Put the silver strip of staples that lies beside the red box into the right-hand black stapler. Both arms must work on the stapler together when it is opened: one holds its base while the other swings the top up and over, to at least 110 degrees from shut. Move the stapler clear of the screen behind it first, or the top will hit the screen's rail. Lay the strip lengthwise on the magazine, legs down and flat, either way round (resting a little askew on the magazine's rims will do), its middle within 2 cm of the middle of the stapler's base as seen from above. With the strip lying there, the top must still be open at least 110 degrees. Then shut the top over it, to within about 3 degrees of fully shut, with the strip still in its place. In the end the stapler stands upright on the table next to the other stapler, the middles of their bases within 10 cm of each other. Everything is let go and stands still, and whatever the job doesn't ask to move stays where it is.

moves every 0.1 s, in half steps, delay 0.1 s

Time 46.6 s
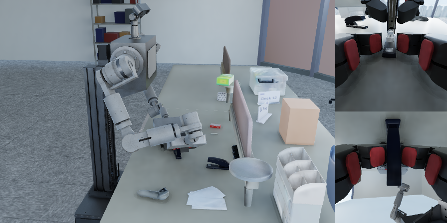C520 R520701658486548586401500484002e467649563 L517711674519522404402504481010e459656831 E493549

R513506445
R510512452
R508512467
R504506484
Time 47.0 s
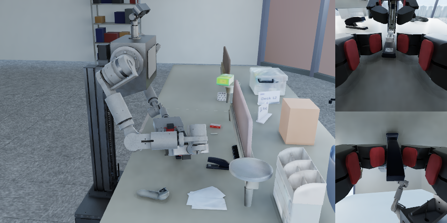C520 R522704649485547587401499484002e470647561 L517710673520522404402505481009e460656831 E493549

R503500497
hold
hold
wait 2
R500500500499500498540 L501498502500500500540
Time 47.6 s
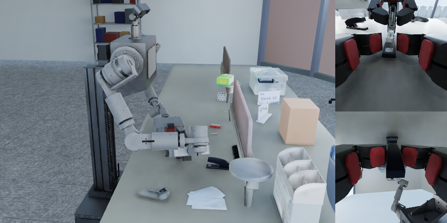C520 R522704648485547587401499484002e471647561 L517710673520522404402505481009e460656831 E493549

R500500500499500498540 L501496502500500500540
R500500500500500500540 L500494500500500500540
R500498500500500500540 L500492500500500500540
R500498500500500500540 L500490500500500500540
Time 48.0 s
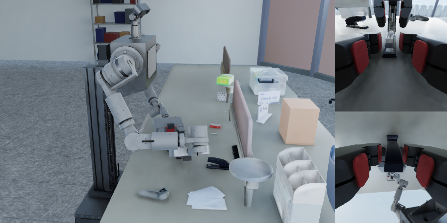C520 R522704648485547587401499484092e470647560 L518710674520522405402505481091e460655832 E493549

R500500500500500500524 L500490500500500500523
R502490485500500500506 L499486519500500500506
R505480470 L495480538
R506474451 L503480561500492500500
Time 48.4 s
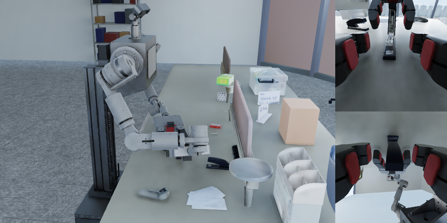C520 R523702644486547587401500484106e471645558 L517707680521523405402505480106e455652836 E493549

R506474436498502501500 L512480579502486499500
R503492433 L524482591502478501500
R500510436498502499500 L533484597501472502500
R498516447496504499500 L539484595501468502500
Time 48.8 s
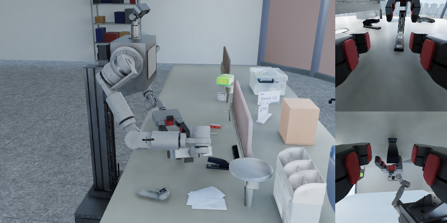C520 R524700632487548587401500486106e472642554 L522704697534524409406506466106e442644839 E493549

R497518457 L545484594501466502500
R496516468 L556482589500464500500
R496512476498502501500 L563482583498462499500
R499504488 L570482579498458499500
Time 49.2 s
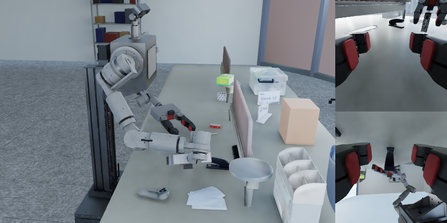C520 R523704624489550586401500488106e472640552 L534700716557523421418506442106e422635829 E493549

L577484573498454499500
L582488568495452497500
L585492563495450497500
L580496554497450497500
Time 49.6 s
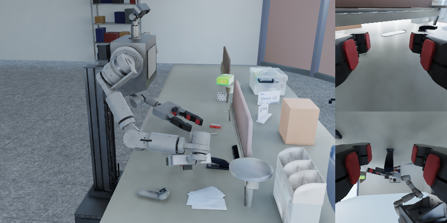C520 R523704624489550586401499488106e471640552 L552697730582520446444505417106e411630804 E493549

L575500549499454496500
L562502542499462498500e515504424
L550504534498468499500e516518483
L535508524496476499500
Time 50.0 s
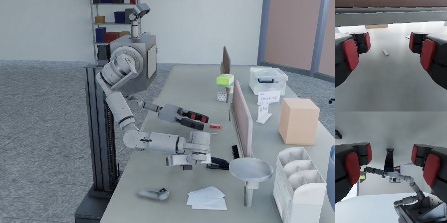C520 R523704624489550586401499488106e471640552 L565698739594518472471506405106e412630783 E493549

L527504518498480499500
L513502511500490500500
L503500505
hold
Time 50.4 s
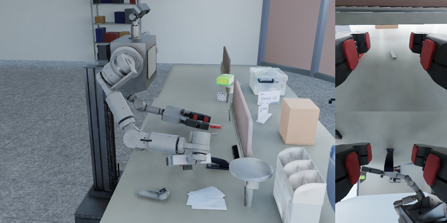C520 R523704624489550586401499488106e471640552 L568699741596517479478505402106e414633782 E493549

hold
hold
R500500500500500500460 L507508494500494500500
R500500500499500498460 L514520490500486500500
R500500500500500500460 L521528486500482500500
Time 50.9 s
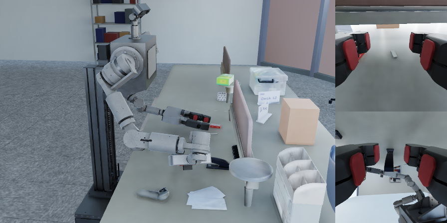C520 R523704624489550586401500488035e471640551 L570702740597517486485506401106e418637781 E493549

R500500500500500500460 L525534483498480501500
R500498500500500500496 L528534489498482501500
R500498500500500500487 L531532494500486500500
L526522497500494500500
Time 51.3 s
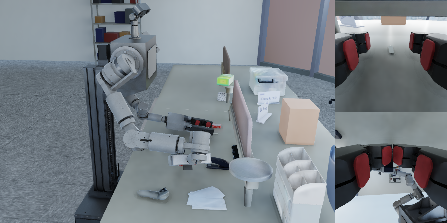C520 R523704624489550586401500488002e471640551 L575709737598518497495506400106e427645780 E493549

L521514501
L510506499e522518519
Le513514519
hold
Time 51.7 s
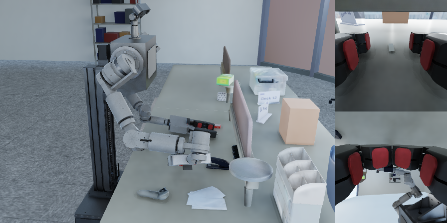C520 R523704624489550586401500488001e471640551 L578710737598518497496505400106e432649781 E493549

hold
hold
hold
hold
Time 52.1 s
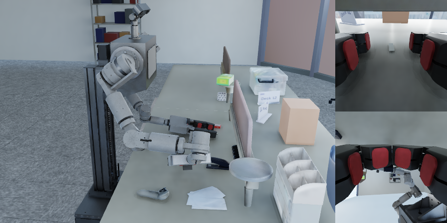C520 R523704624489550586401500488001e471640551 L578710737598518497496505400106e432649782 E493549

L500502500
L500506500
L500508500
L500508500
L500506500
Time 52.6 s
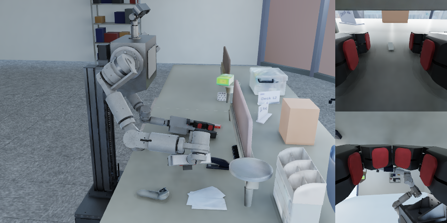C520 R523704624489550586401500488001e471640551 L578711737598517497496505400106e433650782 E493549

hold
hold
hold
hold
L500500500
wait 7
L500498500500500500495
L500496500500500500495
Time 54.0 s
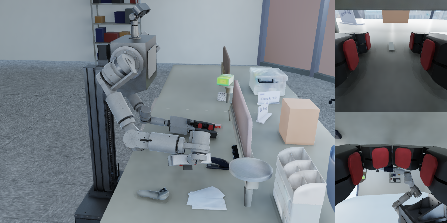C520 R523704624489550586401500488001e471640551 L578711737598517497496505400100e434650782 E493549

L498496499500500500495
L497498497500500500495e516516529
L499498498500500500495e522520536
L500500500500500500495
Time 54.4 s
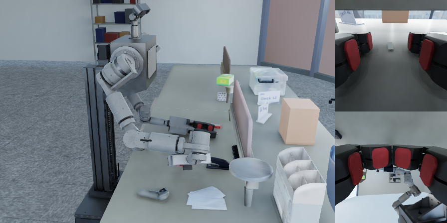C520 R523704624489550586401500488001e471640551 L578711737598517497496505400087e435652785 E493549

L499498498500500500495
L499498496500500500495
L499498498500500500495e523516525
L499498498500500500495e529520532
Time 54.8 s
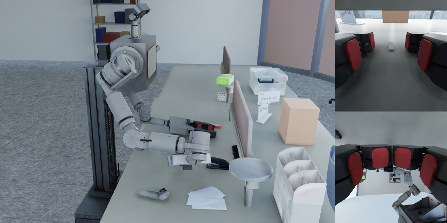C520 R523704624489550586401500488001e471640551 L577711736598517497496505400049e437653787 E493549

L500502500500500500495
L501500502500500500495
L500498500500500500495
L499500498500500500495e527516524
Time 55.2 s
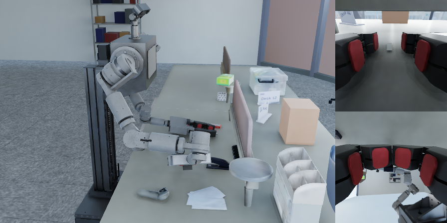C520 R523704624489550586401500488001e471640551 L578711736598517497496505400023e440655790 E493549

L498502501500500500495e529516525
L501502502500500500495
L501500502500500500495
L498502499500500500495
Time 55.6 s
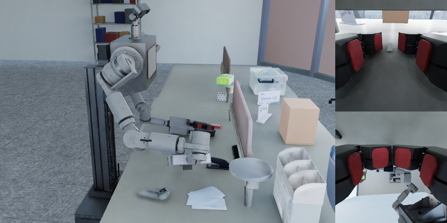C520 R523704624489550586401500488001e471640551 L578711736599517497496505400014e442657792 E493549

L500502500500500500495
L500502500500500500495e521510515
L500500500500500500496e521508515
L500502500
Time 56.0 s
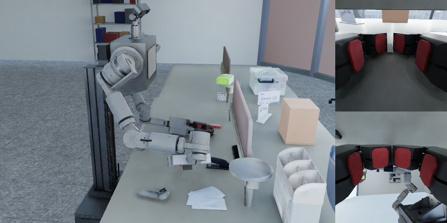C520 R523704624489550586401500488001e471640551 L577712736598517497496505400003e444658793 E493549

hold
L500500500500500500507
hold
hold
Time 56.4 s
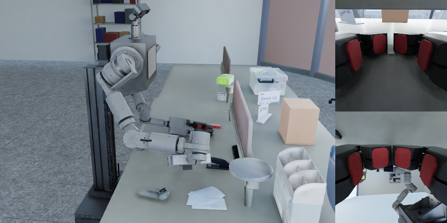C520 R523704624489550586401500488001e471640551 L577712736598517497496505400002e445658794 E493549

hold
L500480500
L500462500
L500452500
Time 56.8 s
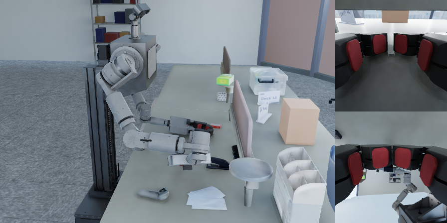C520 R523704624489550586401500488001e471640551 L578708737599517497497505400002e443657794 E493549

L498452501
L498472501
L500494500
hold
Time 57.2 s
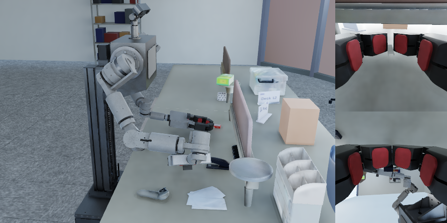C520 R523704624489550586401500488001e471640551 L578701737599517497496505400002e440656796 E493549

hold
hold
L484496488500510500500
L470494473500520500500
L452494457501534498500
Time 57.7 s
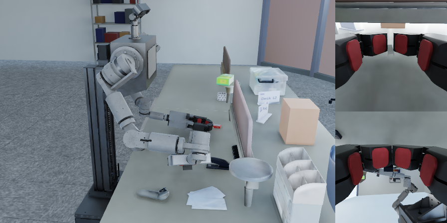C520 R523704624489550586401500488001e471640551 L574701732598517487486505401002e439655806 E493549

L438490446501544498500
L429490440499548498500e487470609
L426490437499550498500e498466602
L425492435502552499500
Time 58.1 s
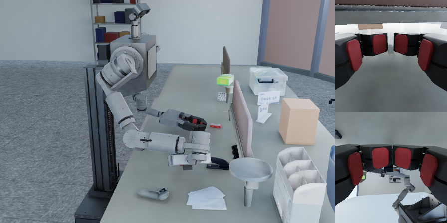C520 R523704624489550586401500488001e471640551 L560700721589516457456505410002e441651825 E493549

L428492436499552498500
L427492434499552498500
L429490434499550498500e568480569
L429490434499550498500e572484554
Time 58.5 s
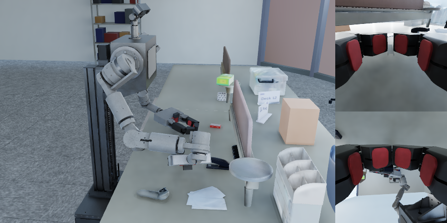C520 R523704624489550586401500488001e471640551 L545699707567515427426504433002e454647844 E493549

L427492434499550498500
L431490433499550498500
L434490435501548498500
L434490436501548498500e608492503
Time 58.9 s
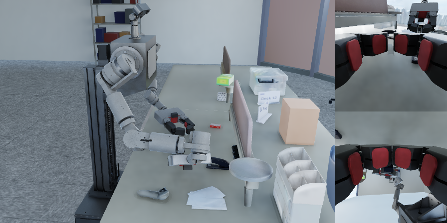C520 R523704624489550586401500487001e471640551 L530696692536513408407504464002e475645851 E493549

L434488435499548498500e595498486
L446496435501538498500
L461502436501530498500
L481508443499518498500
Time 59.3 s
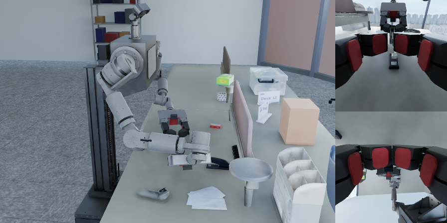C520 R523704624489550586401500488001e471640551 L517696678507514401400503493002e491646846 E493549

L493514450499508496500
L499512463
L502508475
L503504487
